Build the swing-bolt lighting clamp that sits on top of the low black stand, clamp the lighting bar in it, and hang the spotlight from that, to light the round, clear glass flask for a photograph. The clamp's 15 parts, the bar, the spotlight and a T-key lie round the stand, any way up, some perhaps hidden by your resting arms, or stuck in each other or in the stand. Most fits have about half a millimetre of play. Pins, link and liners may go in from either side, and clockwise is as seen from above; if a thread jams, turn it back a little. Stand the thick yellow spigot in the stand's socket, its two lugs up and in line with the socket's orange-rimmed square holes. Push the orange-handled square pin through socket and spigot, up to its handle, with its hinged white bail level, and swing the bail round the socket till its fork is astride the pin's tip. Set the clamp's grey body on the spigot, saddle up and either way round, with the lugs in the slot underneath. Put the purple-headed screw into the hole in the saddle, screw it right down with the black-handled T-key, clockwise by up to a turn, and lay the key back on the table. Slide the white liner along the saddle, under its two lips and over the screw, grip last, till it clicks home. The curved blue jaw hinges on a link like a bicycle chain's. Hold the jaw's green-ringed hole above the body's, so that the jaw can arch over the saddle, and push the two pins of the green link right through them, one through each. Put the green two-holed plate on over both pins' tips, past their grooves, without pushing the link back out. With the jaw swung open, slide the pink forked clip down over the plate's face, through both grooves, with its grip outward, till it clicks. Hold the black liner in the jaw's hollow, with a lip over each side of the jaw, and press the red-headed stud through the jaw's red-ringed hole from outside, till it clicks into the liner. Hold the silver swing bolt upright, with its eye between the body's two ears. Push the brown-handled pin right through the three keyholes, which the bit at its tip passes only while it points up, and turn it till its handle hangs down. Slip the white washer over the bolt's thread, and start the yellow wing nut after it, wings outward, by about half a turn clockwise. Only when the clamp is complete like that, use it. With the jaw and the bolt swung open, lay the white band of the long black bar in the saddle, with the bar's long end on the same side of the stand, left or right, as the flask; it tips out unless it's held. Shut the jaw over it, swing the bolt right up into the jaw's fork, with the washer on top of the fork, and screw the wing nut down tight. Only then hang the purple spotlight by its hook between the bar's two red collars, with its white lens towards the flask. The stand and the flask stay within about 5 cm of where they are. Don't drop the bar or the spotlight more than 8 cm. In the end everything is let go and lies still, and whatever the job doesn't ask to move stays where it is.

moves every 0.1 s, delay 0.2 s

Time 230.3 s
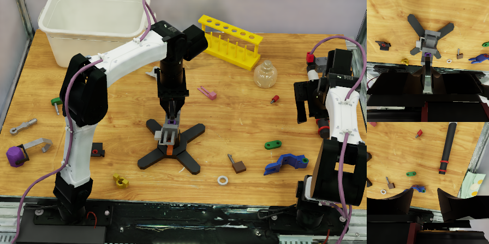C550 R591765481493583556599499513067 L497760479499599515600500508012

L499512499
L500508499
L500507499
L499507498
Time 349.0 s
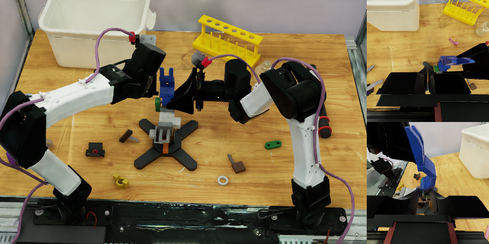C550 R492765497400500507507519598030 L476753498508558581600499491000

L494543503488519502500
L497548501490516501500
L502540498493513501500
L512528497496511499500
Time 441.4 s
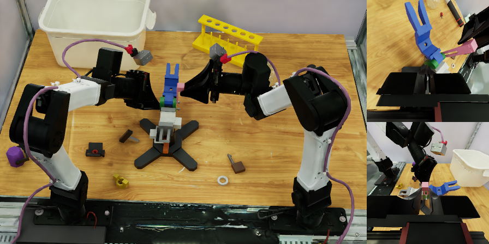C550 R502751494401495509510498600017 L487769495577549540562454437000

R500495498 L504491502503501498500
R500496498 L504491502503502498500
R500495498 L504491502503501498500
R500495498 L504491502503502498500
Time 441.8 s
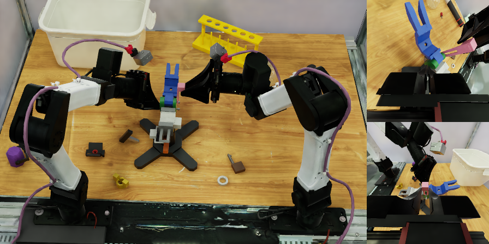C550 R503751495401496510510499600017 L487769495577549540562454437000

R500495498 L504491502503502498500
R500497499 L504491502503501498500
L504491502503502498500
L504491502503502498500
L504491502503501498500
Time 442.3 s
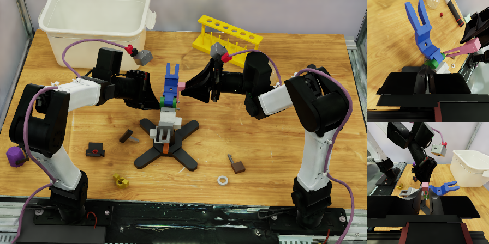C550 R503750494401495509509498600017 L487769495577549540562454437000

R499500501 L504491502503501498500
R497500502500501501490 L504491502503501498500
R497500502 L504491502503502498500
R496500502 L504491502503501498500
R496500502 L504491502503501498500
R496500502 L504491502503501498500
R496501502 L504491502503502498500
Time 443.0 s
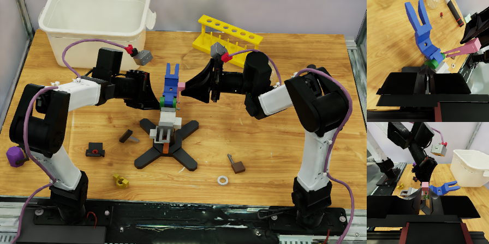C550 R503750494401495509509499600017 L487769495577549540562454437000

R497501503 L504491502503501498500
R497502503 L504491502503501498500
R497504503 L504491502503501498500
R498506502 L504491502503502498500
R498505501 L504491502503502498500
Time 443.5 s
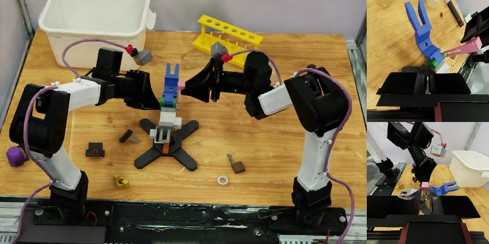C550 R502750495401494510510498599017 L487769495577549540562454437000

R499506501 L504491502503501498500
R499507501 L504491502503501498500
R499509501 L504491502503501498500
R500509500 L504491502503502498500
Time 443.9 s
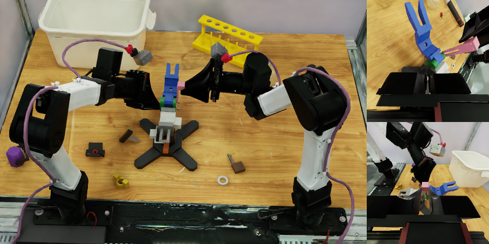C550 R502750495401494510510497599017 L487769495577549540562454437000

R500509500 L504491502503502498500
R500511500 L504491502503501498500
R500511499 L504491502503501498500
R500511500 L504491502503501498500
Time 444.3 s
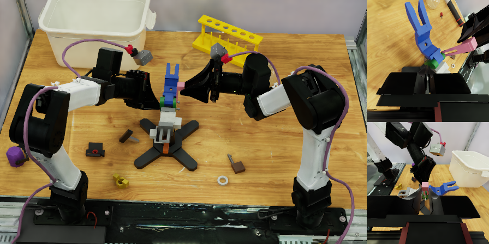C550 R502751495401493510510497599017 L487769495577549540562454437000

R500510500 L504491502503501498500
R500510500 L504491502503501498500
R500511500 L504491502503502498500
R500511500 L504491502503501498500
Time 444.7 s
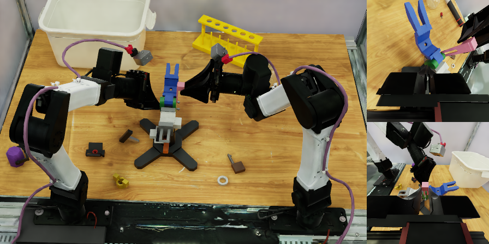C550 R502751495401493510510497599017 L487769495577549540562454437000

R500510500 L504491502503501498500
R500510500 L504491502503502498500
R500510500497500498490 L504491502503501498500
R500510500497500498490 L504491502503502498500
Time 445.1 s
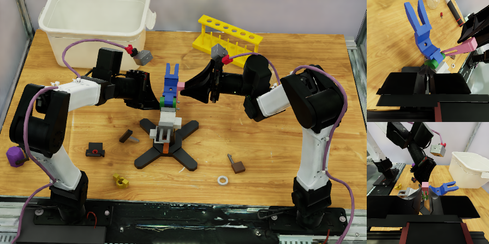C550 R502751495401492509510496599017 L487769495577549540562454437000

R499507499 L504491502503502498500
R499504499498500499490 L504491502503501498500
R498501499 L504491502503501498500
R498499498498501500490 L504491502503501498500
R498499499 L504491502503502498500
R498499499 L504491502503502498500
R498499499 L504491502503501498500
R498499499 L504491502503501498500
R498499499 L504491502503502498500
R499499499 L504491502503502498500
R499499499 L504491502503501498500
R499499498 L504491502503501498500
R499499499 L504491502503501498500
